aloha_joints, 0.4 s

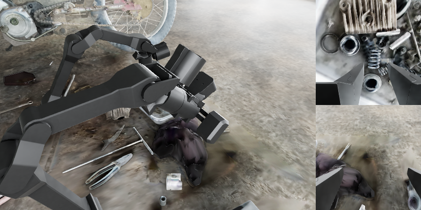R joints 1 71 75 -45 0 1, 356 -241 279, 75 2 -67, 2 -100 -1, 86. L joints -5 122 100 -59 -6 -39, 445 236 62, 16 10 -98, 58 -82 1, 32. Camera 18 -579 673, 40 69 -61, 87 -50 0
[-0.082, 2.137, 1.738, -1.025, -0.110, -0.685, 0.37, 0.026, 1.244, 1.302, -0.784, -0.005, 0.014, 1.00]

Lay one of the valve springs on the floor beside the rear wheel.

[-0.082, 2.134, 1.699, -0.982, -0.110, -0.647, 0.38, 0.026, 1.244, 1.302, -0.785, -0.005, 0.014, 1.00]
